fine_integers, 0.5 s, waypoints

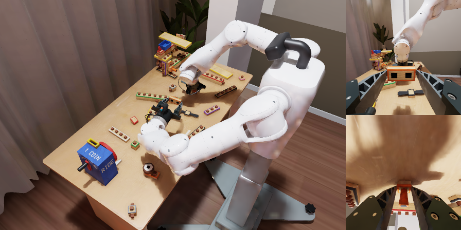R 492 -276 17, 8 -50 -86, 99 15 0, 30. L 452 16 164, 14 -99 1, -99 -14 -5, 63. Camera -79 816 1036, 39 -58 -71, -83 -56 0
49192,-27550,1718,17642,20466,-4747,3028,45200,1561,16352,12865,-11724,13490,6280

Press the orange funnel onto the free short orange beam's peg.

49275,-27206,3899,17705,20536,-4645,0,45329,1561,15994,11837,-12206,13815,2161
